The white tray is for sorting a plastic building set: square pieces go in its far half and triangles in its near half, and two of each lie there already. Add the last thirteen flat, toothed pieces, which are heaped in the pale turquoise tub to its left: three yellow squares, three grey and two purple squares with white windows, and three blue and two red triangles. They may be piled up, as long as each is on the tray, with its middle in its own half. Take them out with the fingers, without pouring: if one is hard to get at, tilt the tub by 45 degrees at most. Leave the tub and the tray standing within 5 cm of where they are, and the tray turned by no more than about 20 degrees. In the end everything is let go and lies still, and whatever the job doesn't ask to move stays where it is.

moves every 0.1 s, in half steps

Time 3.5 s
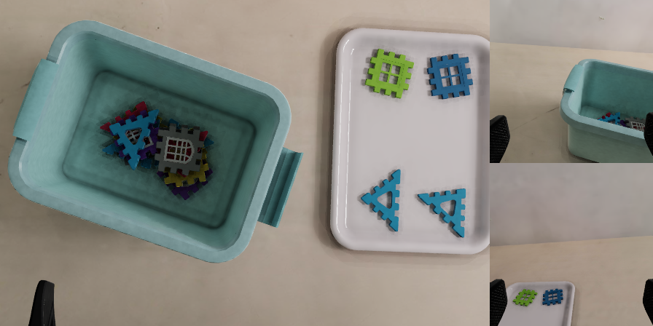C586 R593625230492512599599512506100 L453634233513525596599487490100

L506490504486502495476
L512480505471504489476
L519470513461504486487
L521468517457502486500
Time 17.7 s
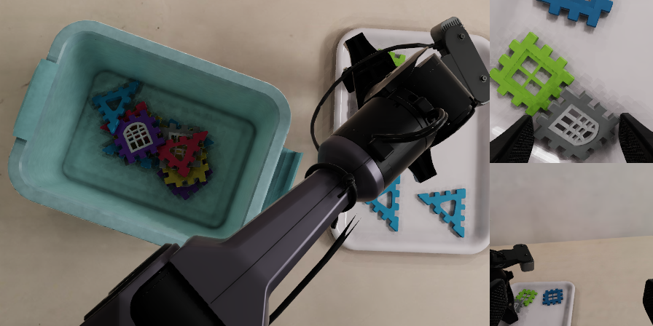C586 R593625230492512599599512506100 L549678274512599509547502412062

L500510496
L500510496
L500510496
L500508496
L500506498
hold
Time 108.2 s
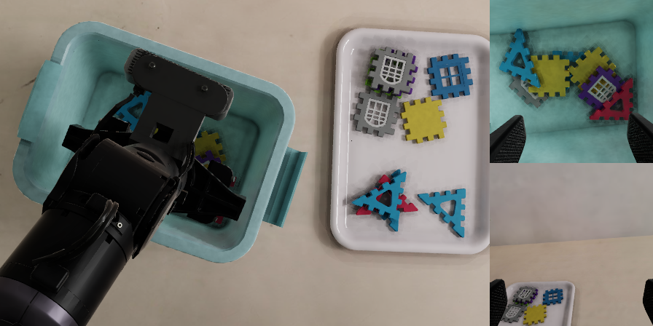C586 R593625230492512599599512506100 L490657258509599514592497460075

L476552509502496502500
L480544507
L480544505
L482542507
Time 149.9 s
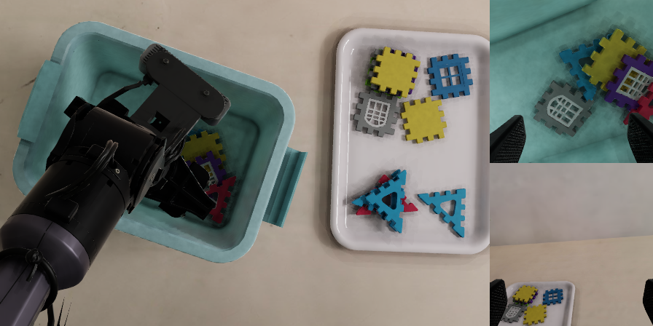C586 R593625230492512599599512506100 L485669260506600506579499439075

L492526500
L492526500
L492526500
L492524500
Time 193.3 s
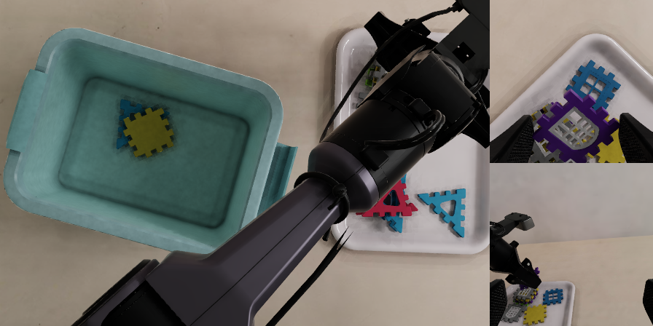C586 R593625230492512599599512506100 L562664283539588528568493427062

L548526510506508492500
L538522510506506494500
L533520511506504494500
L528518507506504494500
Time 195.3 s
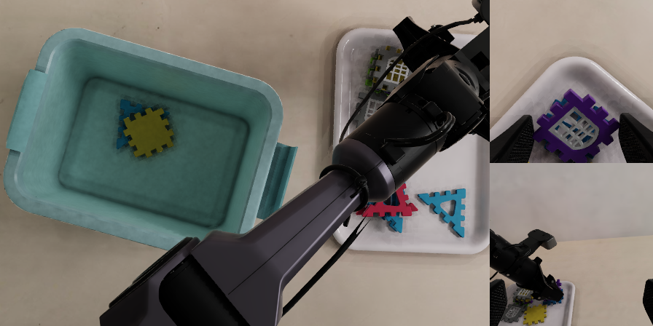C586 R593625230492512599599512506100 L572675285545585529563493423062

hold
hold
L500498500500500500514
L500500500500500500514
L500500500500500500509
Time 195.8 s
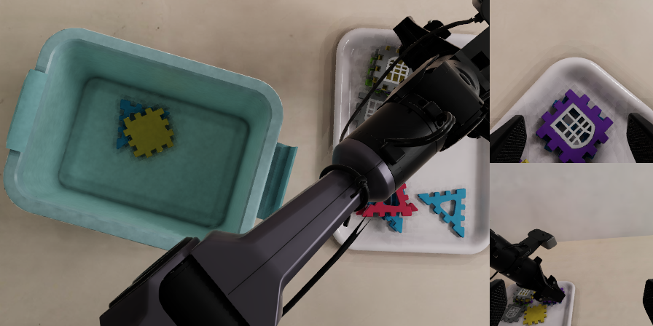C586 R593625230492512599599512506100 L572674285545585529563493423075

hold
hold
hold
L472464495498490502500
L444428492498482504500
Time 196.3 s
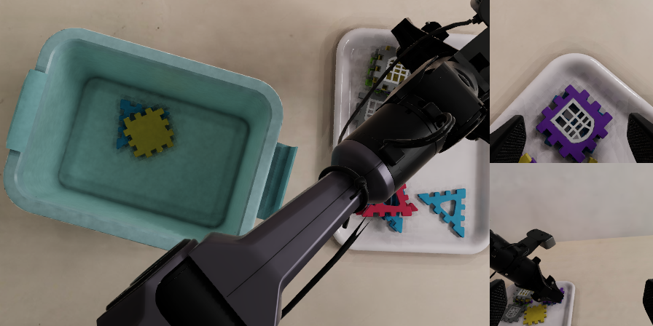C586 R593625230492512599599512506100 L570673284543586528565492424075

L414408492496468504500
L398402497498460504500
L396424499498458504500
L398444499498460506500
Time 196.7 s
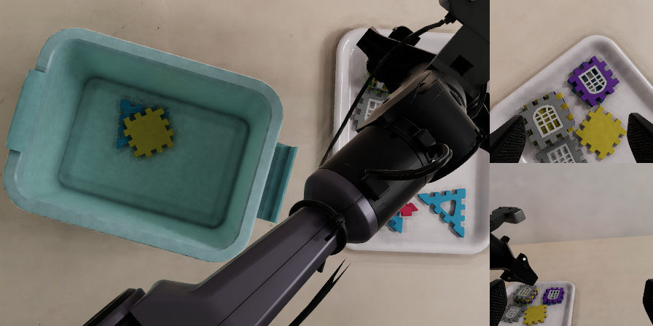C586 R593625230492512599599512506100 L557658281536587534578492438075

L406458500498462506500
L406464498496464504500
L404466496496464504500
L402468492494466504500
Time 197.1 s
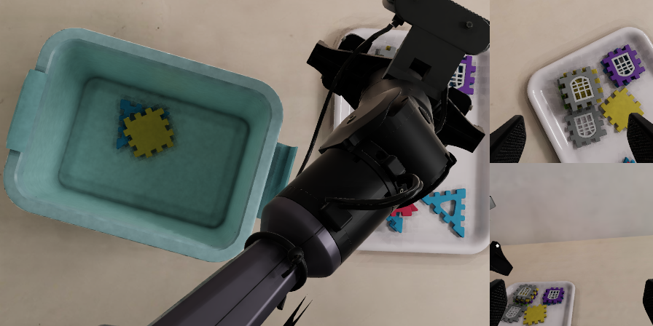C586 R593625230492512599599512506100 L545651279529588539588492453075

L397474491494466506500
L395476487494466506500
L395480485494464506500
L393484483492464506500
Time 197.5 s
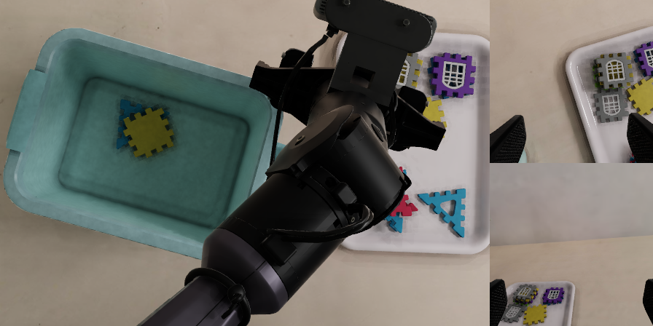C586 R593625230492512599599512506100 L531646277522589541595491469075

L393490481492462506500
L395494481492464506500
L395502481492462506500
L395508479492462506500
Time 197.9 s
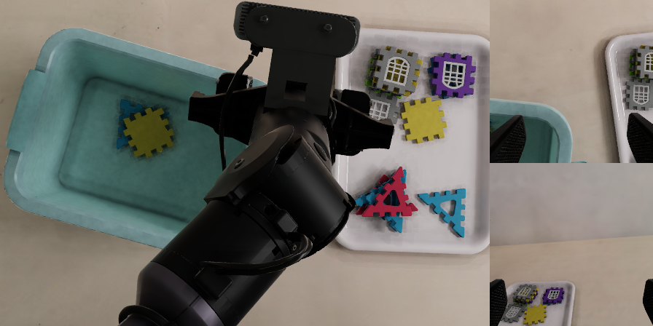C586 R593625230492512599599512506100 L517644273514590540599491488075

L405510482492466506500
L407520480492464508500
L405528478492462508500
L417528482494466508500
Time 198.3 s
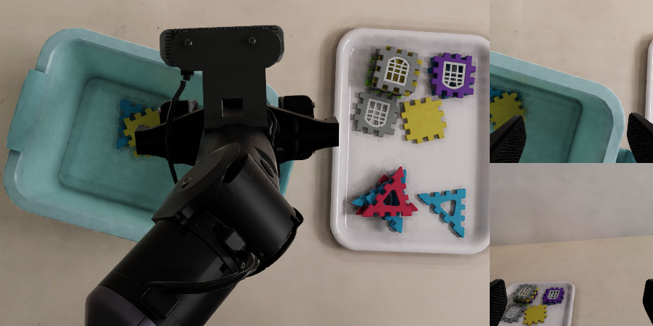C586 R593625230492512599599512506100 L505646270505592539599492506075

L419538484494464510500
L421548485492462510500
L431544489494468508500
L436550491494468508500
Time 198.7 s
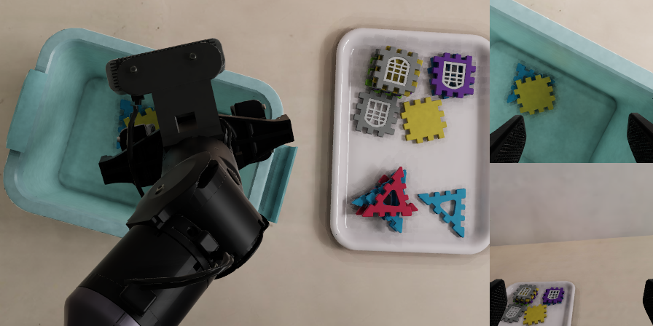C586 R593625230492512599599512506100 L495653267495593535597496524075

L440560495496470508500
L448566496496472508500
L454566498496476508500
L466546500496484506500
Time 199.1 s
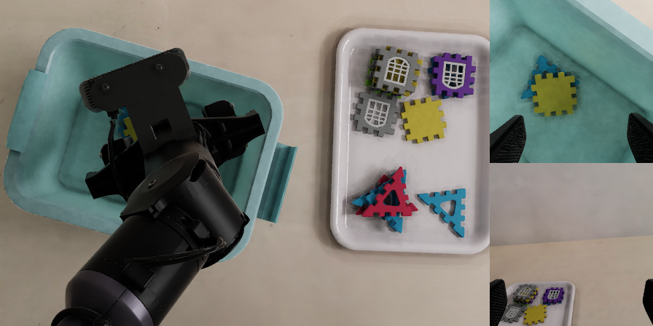C586 R593625230492512599599512506100 L490660266489594533593498536075

L470540501498488506500
L472538501498490506500
L472540501498490506500
L474532499498494506500
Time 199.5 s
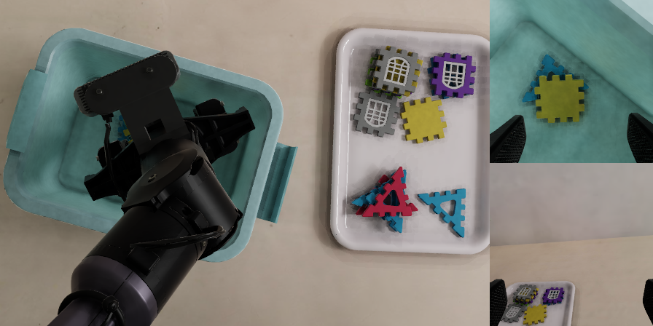C586 R593625230492512599599512506100 L488666266487594532591499541075

L478528499498496506500
L478526501498496506500
L478526501498496504500
L478526501498496504500
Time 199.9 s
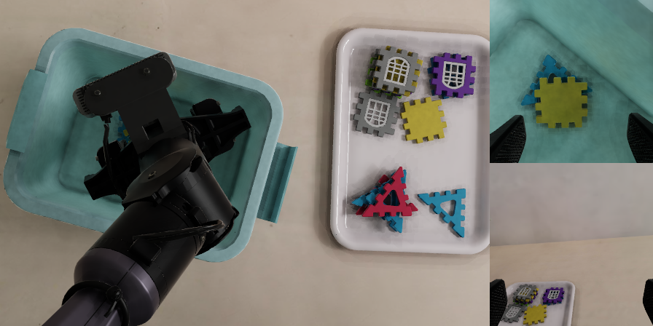C586 R593625230492512599599512506100 L487669267487594532590499543075

L478528499498496506500
L478528499498496506500
L478522499498498506500
L480514499498498506500
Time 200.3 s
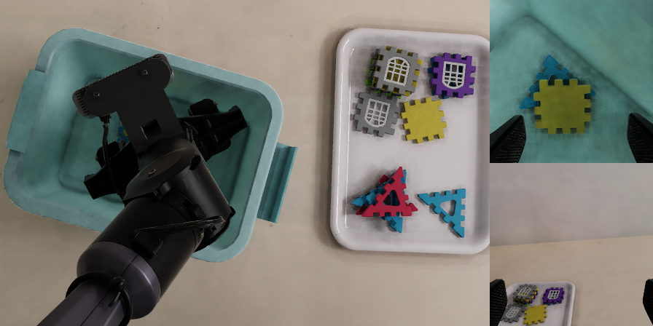C586 R593625230492512599599512506100 L486671267486594532590499543075

L482510499498498506500
L482510497498498506500
L482510497498498506500
L482508497498498506500
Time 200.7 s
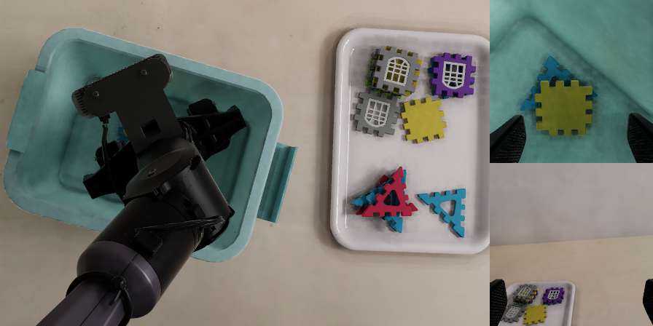C586 R593625230492512599599512506100 L486672267485594532590499543075

L484508497
L490504496
L494504498
hold
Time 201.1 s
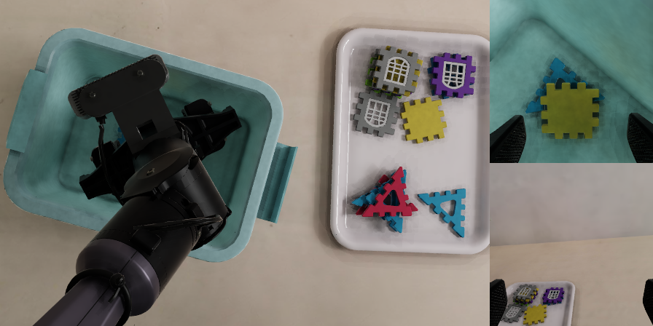C586 R593625230492512599599512506100 L485672267484594531590501544075

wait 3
L498510498498506500494
L494518496498512502494
L494522494496514502490
L498514498498512502492
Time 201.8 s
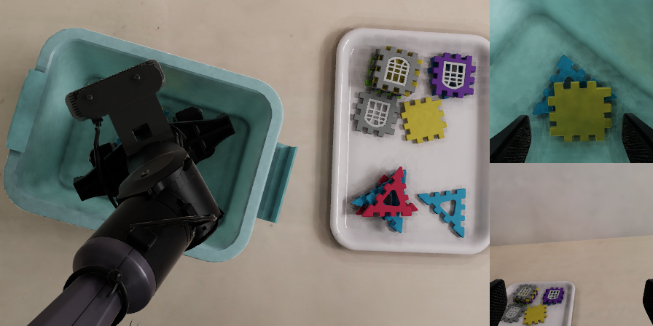C586 R593625230492512599599512506100 L483675266483594530591503541065

L502512500500508500500
L504514502
L504516502
L504518502
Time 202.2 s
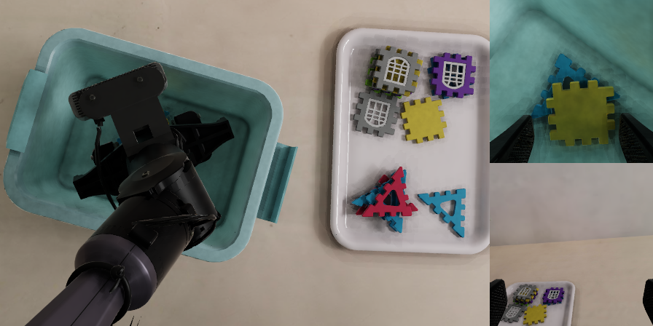C586 R593625230492512599599512506100 L483677266484594530592504538063

L504514502
L504508502
L504504502
L504502502
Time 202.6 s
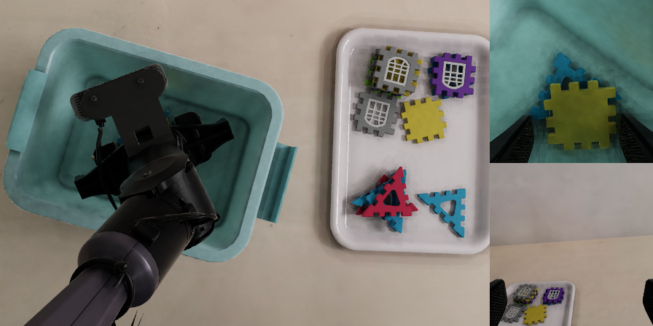C586 R593625230492512599599512506100 L483679266484594530592504538063

L504500502
hold
hold
hold
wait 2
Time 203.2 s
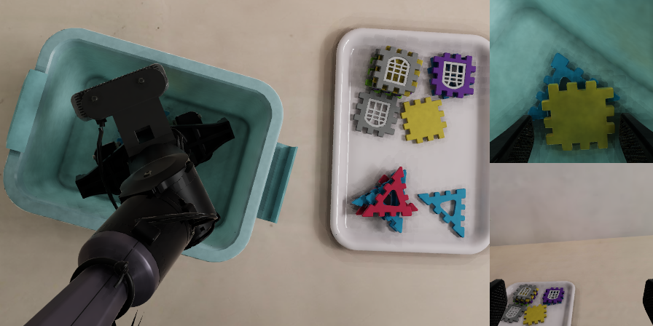C586 R593625230492512599599512506100 L483679266484594530593503538063

hold
L500502500
hold
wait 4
L500502500500500500494
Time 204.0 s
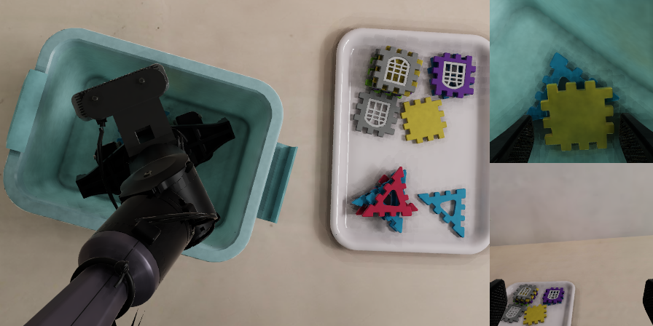C586 R593625230492512599599512506100 L483679266485594531593503538061

L500502500500500500494
L500500500500500500488
L500500500500500500488
L500500500500500500488
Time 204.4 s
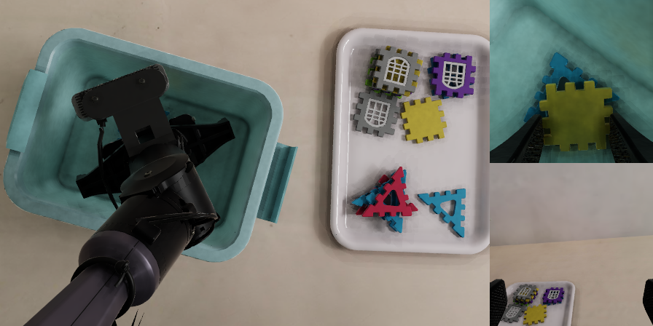C586 R593625230492512599599512506100 L483679266485594531593503538046

L500500500500500500488
L500500500500500500488
L500500500500500500488
L500500500500500500494
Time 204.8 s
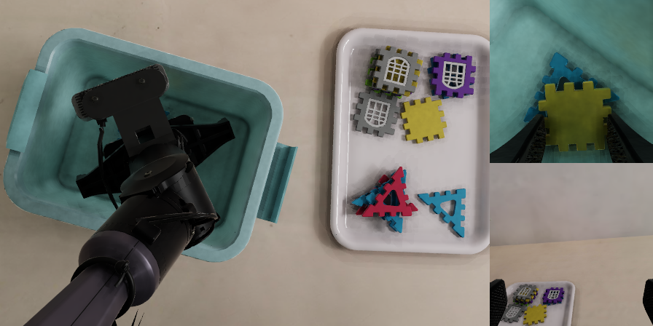C586 R593625230492512599599512506100 L483679266485594531593503538044

L500500500500500500494
L500500500500500500494
L500500500500500500504
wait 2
L502482500
L502464500500502500500
L514422499502512498500
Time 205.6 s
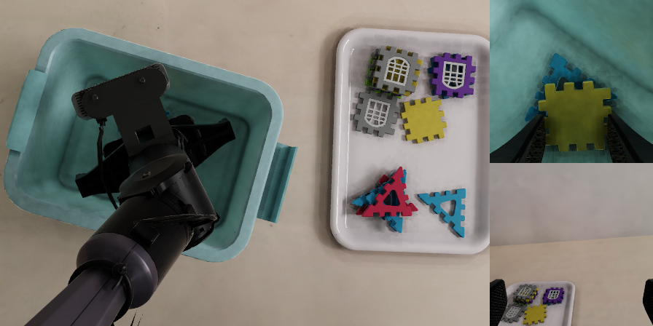C586 R593625230492512599599512506100 L483677266485594531593503536044

L524386499502520496500
L538370498502530494500
L552370496502538492500
L564386497502544492500
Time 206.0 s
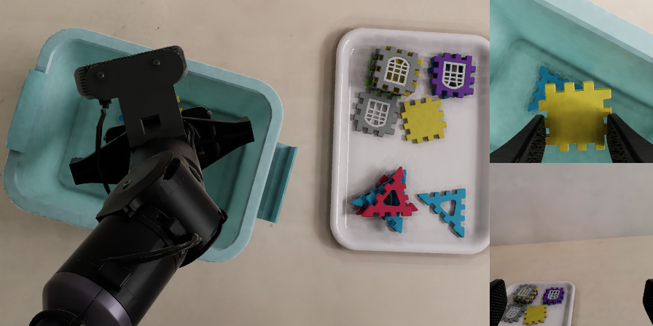C586 R593625230492512599599512506100 L489658267494594535598499521044

L572400499504548494500
L578422501504548496500
L582434504504548496500
L562456501502534496500
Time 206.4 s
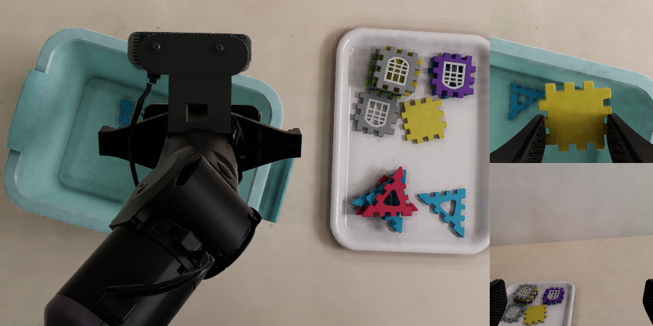C586 R593625230492512599599512506100 L500646269505593537600496496044

L566470503502532498500
L576482505502534500500
L566486503502530500500
L572492505502532498500
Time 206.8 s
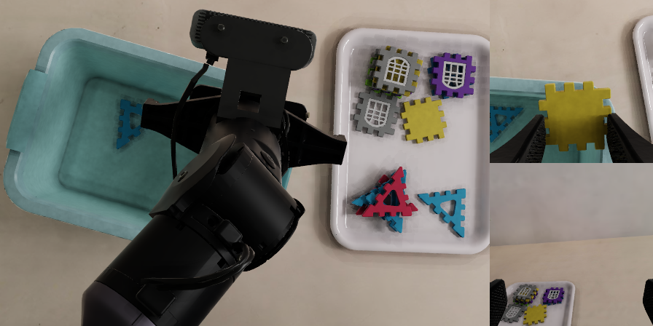C586 R593625230492512599599512506100 L510644271511592538598497480044

L580496508504534498500
L576498509504532500500
L585502510506534500500
L589506514506534498500
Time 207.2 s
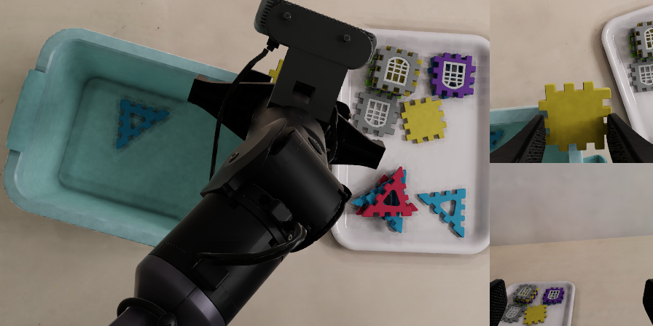C586 R593625230492512599599512506100 L520646273516592537593499464044

L587508514506532498500
L591512514506532496500
L593514514508534496500
L591514512508534496500
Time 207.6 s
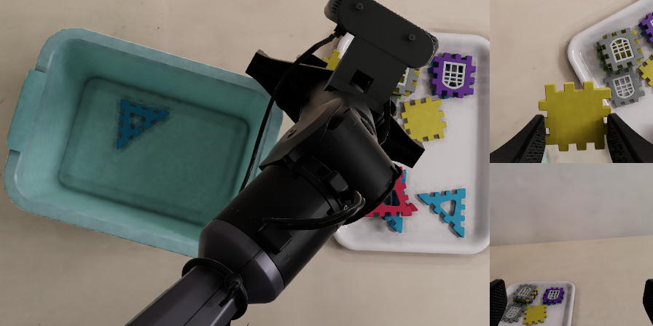C586 R593625230492512599599512506100 L532650276521591536586500449044

L593518512508534496500
L595520512508536496500
L589518510508534496500
L589520510508534496500
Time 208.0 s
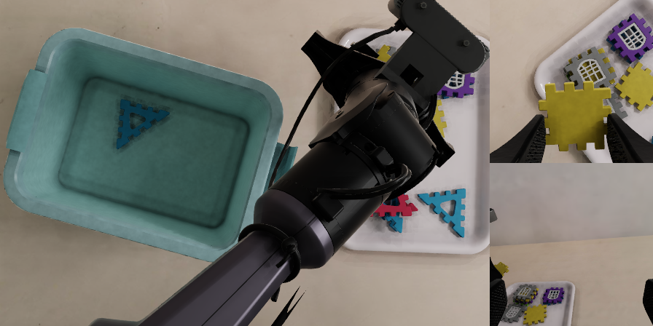C586 R593625230492512599599512506100 L544656279527590534575503434044

L591524510508536496500
L586520508508532496500
L584526506508534496500
L584528504506534496500
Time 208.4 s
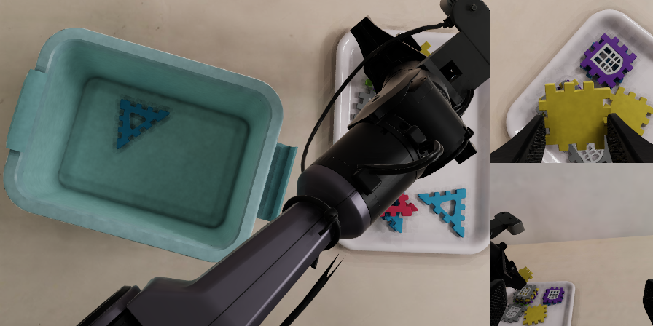C586 R593625230492512599599512506100 L556663282532589532563505422044

L578528505506534496500
L554516498502524496500
L540516494500518496500
L536516494500514496500
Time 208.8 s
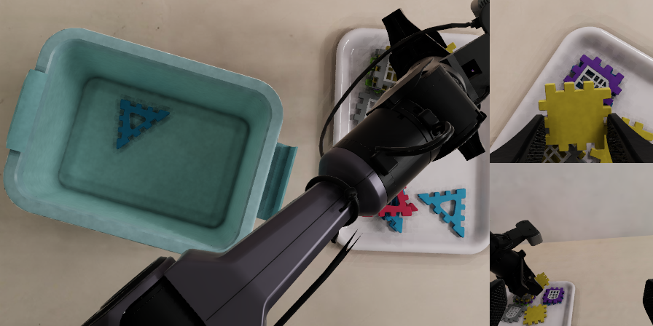C586 R593625230492512599599512506100 L563668283537588530553506416044

L534516496500512496500
L530516497500510498500
L526510495500510498500
L524504493500508496500
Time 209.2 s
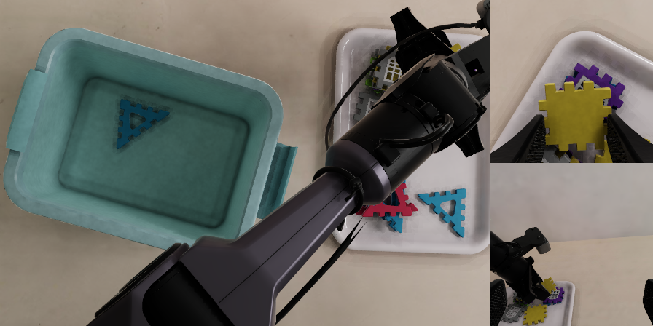C586 R593625230492512599599512506100 L566673285538588528549507413044

L524502493500508496500
L524504493500508496500
L524502493500508496500
L522500493500506496500
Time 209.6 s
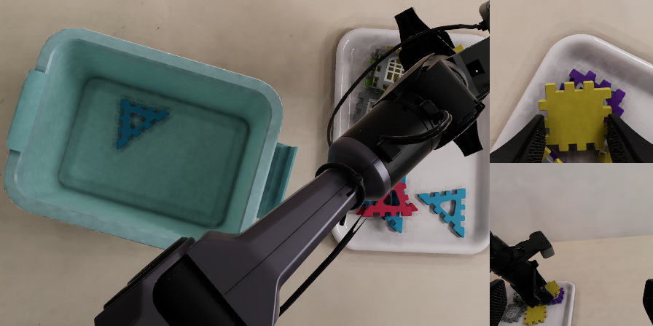C586 R593625230492512599599512506100 L568676285539588528547507412044

L518494491
L514492489
L513492487
L513494487
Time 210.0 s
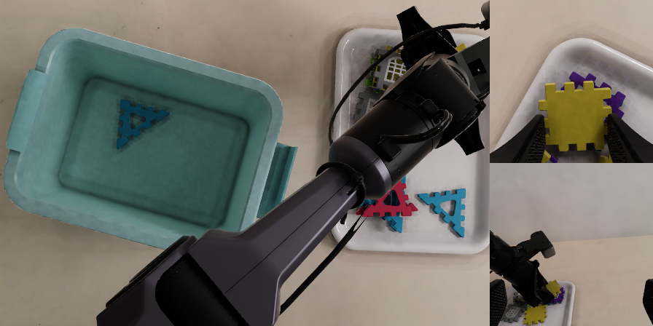C586 R593625230492512599599512506100 L568676285540587528547507412044

L513494487
L512494489
L508494492
L504494498
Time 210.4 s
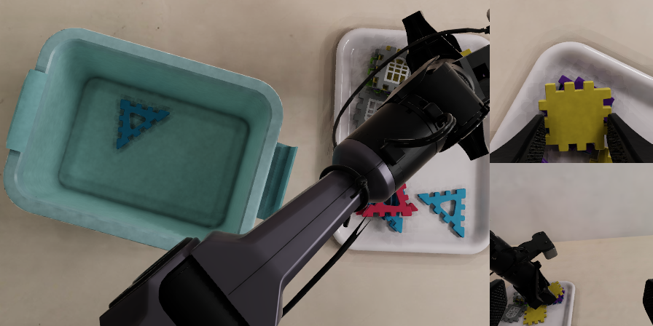C586 R593625230492512599599512506100 L570676284541587527545506411044

L500494500
L500494502
hold
hold
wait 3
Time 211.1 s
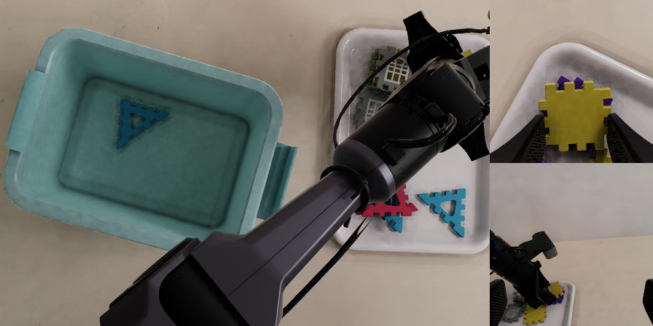C586 R593625230492512599599512506100 L570676284541587526545506411044

L500498502500500500532
L500498502500500500532
L498500500500500500521
L498504500
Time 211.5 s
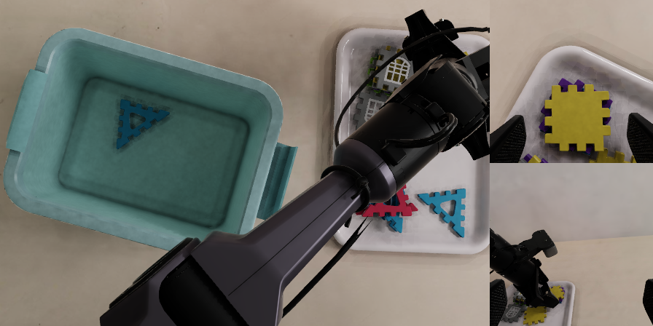C586 R593625230492512599599512506100 L570675284541587527545506411075

L498504500
hold
hold
L468466499498492500500
L436432497496484502500
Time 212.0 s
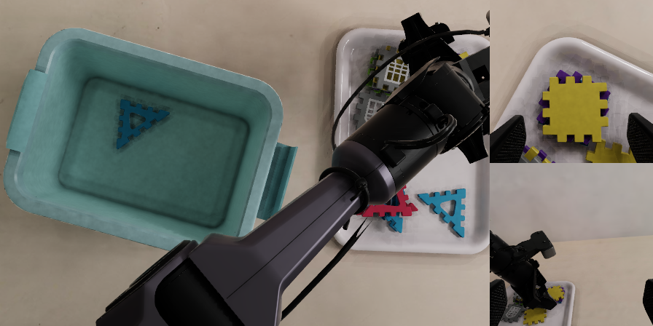C586 R593625230492512599599512506100 L567674282539589525546505411075

L420422500498476500500
L418424508500472496500
L418440512502470496500
L440464511502478498500
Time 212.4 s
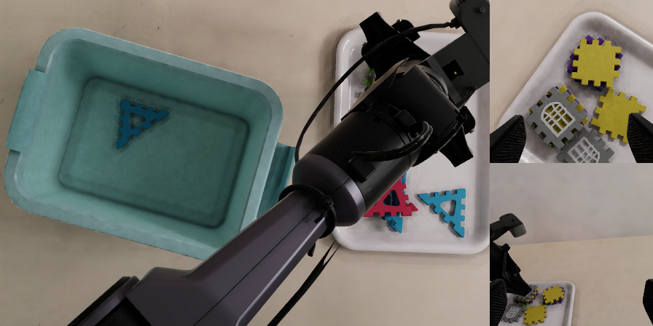C586 R593625230492512599599512506100 L555662281536589528558502418075

L440468509502478500500
L434464505500476500500
L422460501500474500500
L442466505502480498500
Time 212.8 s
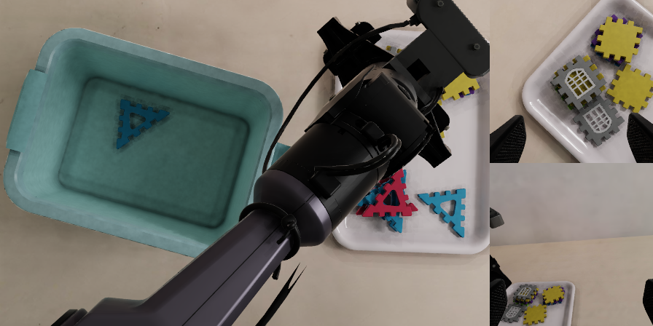C586 R593625230492512599599512506100 L545657280532590531567501426075

L438466507502478498500
L430468505500476498500
L420464502498474498500
L440470503500480498500
